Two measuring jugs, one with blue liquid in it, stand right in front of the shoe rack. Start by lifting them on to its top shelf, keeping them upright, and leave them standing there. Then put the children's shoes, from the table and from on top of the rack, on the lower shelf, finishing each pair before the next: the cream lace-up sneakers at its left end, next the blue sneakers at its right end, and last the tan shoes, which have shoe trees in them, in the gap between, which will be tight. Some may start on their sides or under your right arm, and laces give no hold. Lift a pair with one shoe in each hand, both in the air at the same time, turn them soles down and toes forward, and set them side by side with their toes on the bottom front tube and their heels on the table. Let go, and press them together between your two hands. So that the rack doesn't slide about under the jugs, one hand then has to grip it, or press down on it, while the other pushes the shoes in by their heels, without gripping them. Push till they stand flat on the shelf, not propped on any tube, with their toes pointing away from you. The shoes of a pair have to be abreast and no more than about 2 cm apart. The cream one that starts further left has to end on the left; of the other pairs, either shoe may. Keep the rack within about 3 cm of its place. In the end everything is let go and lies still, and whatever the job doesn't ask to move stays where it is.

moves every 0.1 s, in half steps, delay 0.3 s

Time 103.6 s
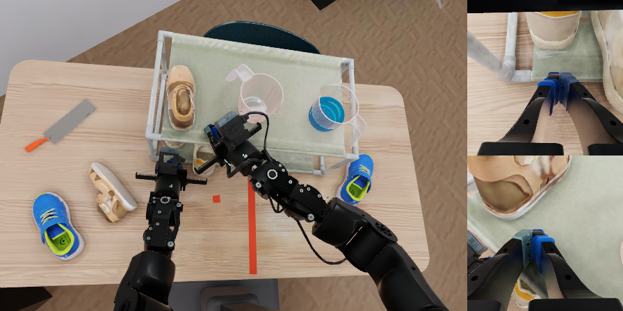C572 R514666313446550567578499563000e586639252 L496707303503567574600501494000e489644223

R509524490492502494500 L570506470508502496500
R509524490494500494500 L571498486510502495500
R507524490494500496500 L574496502510504495500
R506524492492500496500 L573496512508502496500
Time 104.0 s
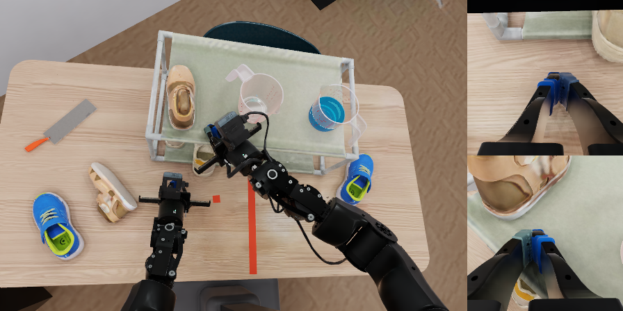C572 R514666313446550567578500563000e586639252 L500709292502564577600502496000e489645213

R506524492492500496500 L551496513
R509524490492500496500 L523492525
R509522490492502496500 L500494534
R509524490492502494500 L505486548502492502500
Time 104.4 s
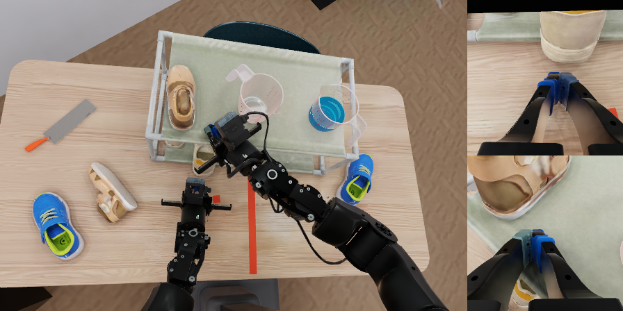C572 R514666313446550567578499563000e586639252 L514709292506559580600499494000e494648212

R507524490492500494500 L517482555504484500500
R507524490492500496500 L523482559506484498500
R507524490494500496500 L519488561508488498500
R507524490494500496500 L507492562508496500500
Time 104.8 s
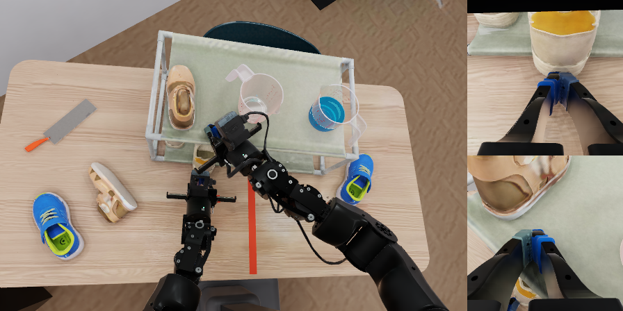C572 R514666313446550568578499563000e586639252 L516708298501559581600500499000e498649217

R507524490492500496500 L497490564506500500500
R506524492492500496500 L489488565506506500500
R506524492492500496500 L485486565508508500500
R500498498492500496500 L485478517506504500500
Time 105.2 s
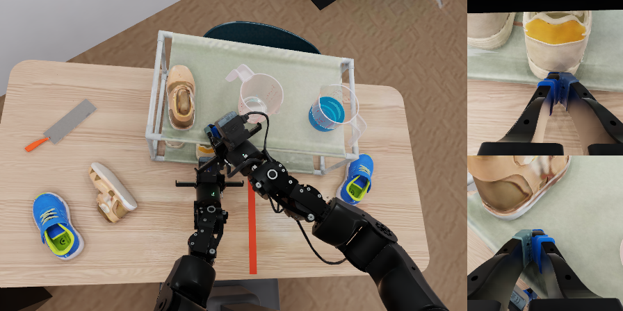C572 R514666313446550568578499563000e586639252 L518708307498558582600500502000e504649225

R494474508492502494500 L489470471
R522468497494508498514 L487478443502498500514
R547462488500514506509 L469496434494496502506
R555462491505516510506 L469498444494496502500
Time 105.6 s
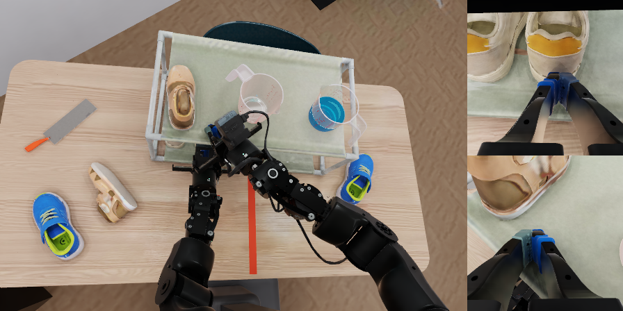C572 R514666313447554566578500563000e587639252 L518705313503554584600498498000e504648229

R561470489504518508508 L458490458496494500504
R565472485504518508510 L446488459494490498509
R571472484503520510506 L434486460494488500506
R552476493506514508500 L452490469496492502500
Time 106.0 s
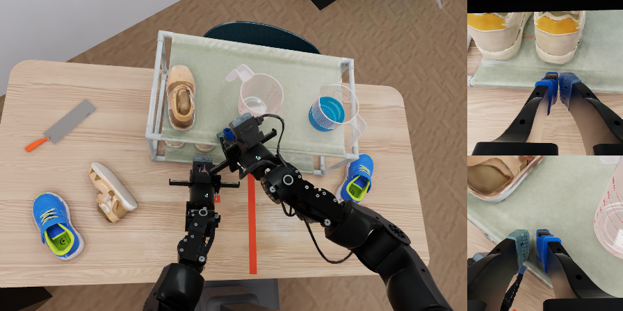C572 R523664310454558567583502556011e593639251 L515702303502555583600498499005e497648218

R551478491506514506511e528518461 L451492471494492500510
R561476487506518508511e530520454 L448488469494492498510
R569478482501520510506 L436484467494490500506
R551484489502514506500 L451492473494492502500
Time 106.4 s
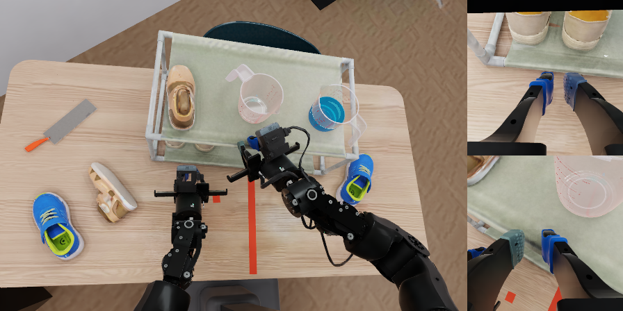C572 R536662305461559571589505546022e604641244 L506699297498558581600496506016e491646210

R552482493506516504511e520512457 L453492473494492500510
R561484491506520506511e519516445 L447488471494492498510
R571492484502522508507 L436484467494490500506
R551494489502516506500 L453490473496494502500e485484475
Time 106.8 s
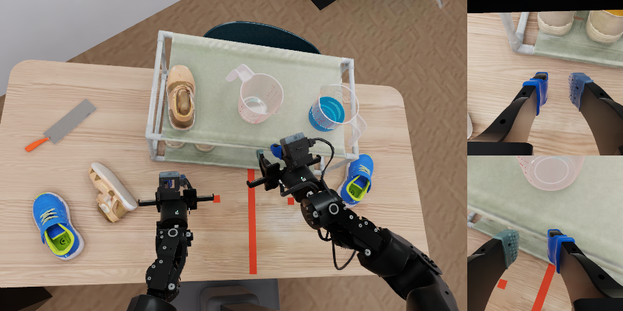C572 R547662302466560573593508537031e609643237 L498697292495561579599495511024e486643206

R554494495504516502512 L455492472494494500512e487484475
R562496495506520502511e507510446 L448490467492492498512
R574502494504524502506e503512434 L438488463492490500507
R548502493502518504500 L455492476496492502500
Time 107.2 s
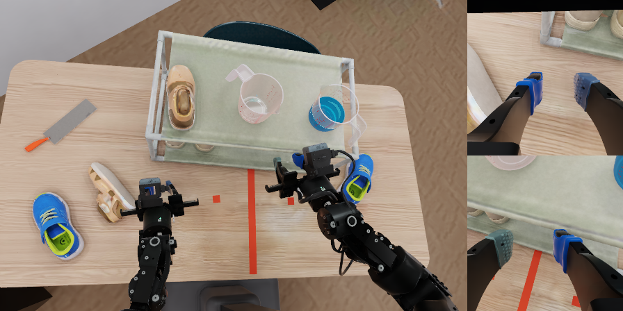C572 R559664297474562574596511525044e614645227 L488695286491564576598494516037e482639201

R542508494502516502513 L457496474494494500512
R556512499504520500513 L452494469494492498512
R570520498502524500507e491508447 L436490463492490500507
R550510501504518500500e478512457 L457494472494494500500
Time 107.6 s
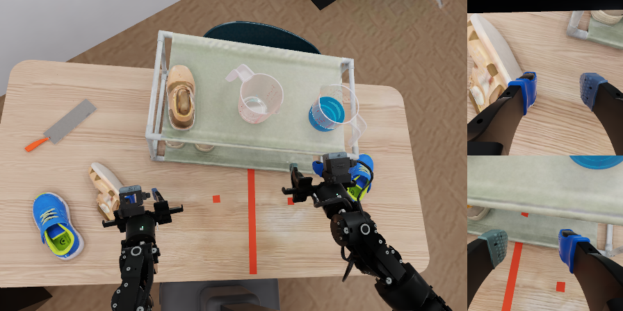C572 R569667295482564575598511514053e615646219 L479694281488567574597493522046e479636197

R544516500502518502511 L457498472494494500514
R548524501502520500511 L452498467492492498514
R564530501502524496506e478508469 L438496461492490500508
R544516502502518498500e473512475 L456498470494494502500
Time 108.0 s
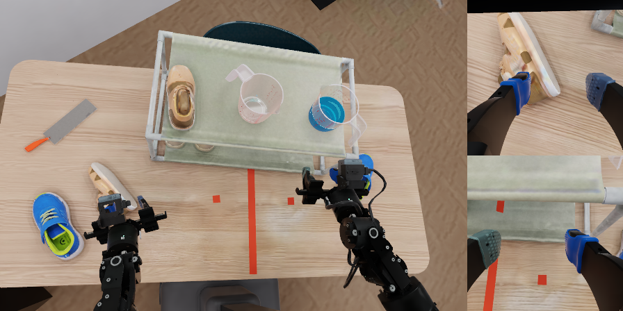C572 R580673293492566575599510502065e614646212 L471693276486570570596492527058e477631194

R544516500502520500509 L456502470492494502511
R552518501504522500509 L452502465492492500511
R568526500502526498505 L436500459490488499507
R546512502502518498500e475508485 L458500470494492500500
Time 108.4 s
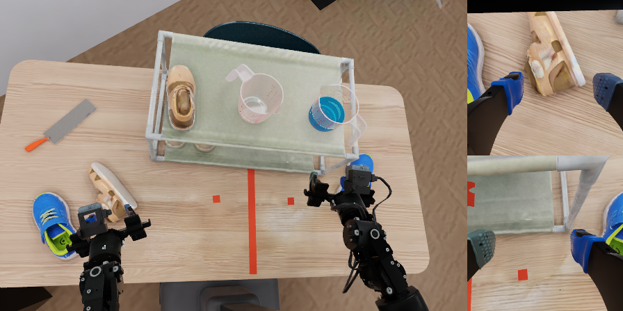C572 R589680292502569572599508491074e612647207 L463692270484573567595492531070e475627191

R546508500504518496505e473510485 L455500472494494502506
R554512499504524498505 L452500465494492500506
R564520495502526498500 L440498461492488500500
R548508501504518498500 L459498472494492500500
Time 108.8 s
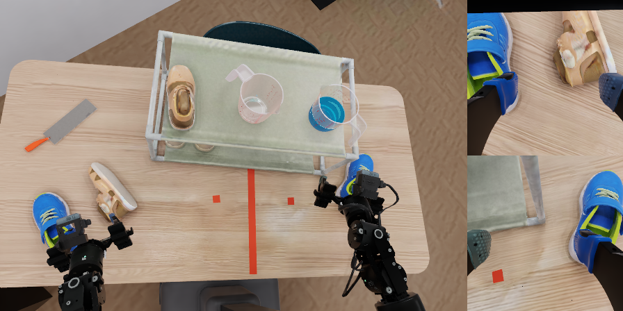C572 R600686290512572569597505477083e610647204 L454693263482576562593492536082e473624189

R540500500506514498500 L465498476494494500500
R538498502506514496500e476508493 L467498480496496500500
R540498502506516496500e474510495 L465498480496494502500e504504496
R528498501506514500500 L473498485496494502500e506508496
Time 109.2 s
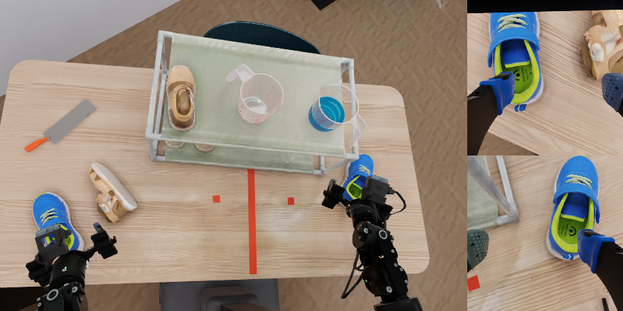C572 R608691287520573565594504467086e608648203 L446693257479578558590493542085e473622189

R524494503506510498500 L479498489
R522492505506508498500 L485500489
R522490509508508498500 L484498491500496500500
R522490509508508496500e482506501 L484498491
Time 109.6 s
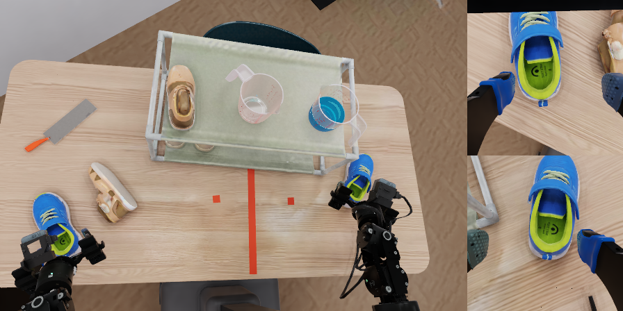C572 R614693285525574562592502460086e606649201 L441693254477580555589495544085e473622188

R520490509508508496500e480508501 L484498493498496498500
R518492507508510498500 L484498493
R511488511508506498500 L488498497
R507484512508504498500 L492496502e504506498
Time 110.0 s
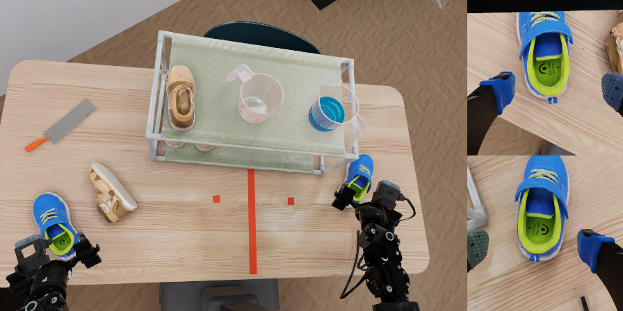C572 R617694285528574561590501457086e605649201 L439693252477581554589494546085e473622188

R505484514508504498500 L496496504e504506498
R505482514508504498500 L496496506
R505482514508502498500 L500498504
R505482514510502497500 L498496506
